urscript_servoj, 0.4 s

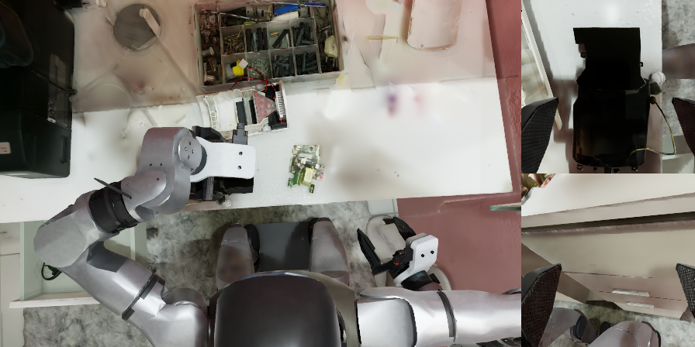R joints -4 -94 110 -24 41 -80 -30, 109 -195 -12, 82 34 -46, 19 -92 -33, 81. L joints -106 68 -70 -27 -35 65 -81, 230 88 95, -4 -22 -98, -99 12 1, 81. Camera 151 -6 703, 11 5 -99, -6 -100 -5
servoj([-0.0727, -1.6355, 1.9220, -0.4132, 0.7134, -1.3948, -0.5236]) # right
rq_move(3) # right
servoj([-1.8571, 1.1888, -1.2132, -0.4636, -0.6027, 1.1299, -1.4083]) # left
rq_move(3) # left

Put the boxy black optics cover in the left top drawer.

rq_move(0) # right
servoj([-1.9673, 1.0601, -1.2515, -0.4789, -0.6136, 1.2475, -1.3856]) # left
rq_move(0) # left
